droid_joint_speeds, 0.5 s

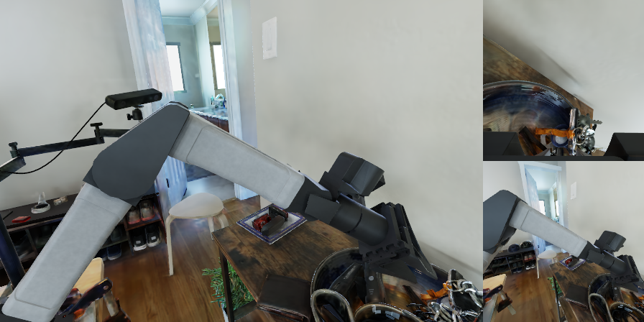R joints -13 132 97 1 12 -52, 580 -202 83, 75 -38 -55, 20 -66 72, 32. Camera 194 -357 410, 41 86 -31, 89 -45 -8

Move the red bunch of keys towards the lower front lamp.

[0.00, 0.00, 0.02, -0.02, 0.00, 0.02, 0.57]
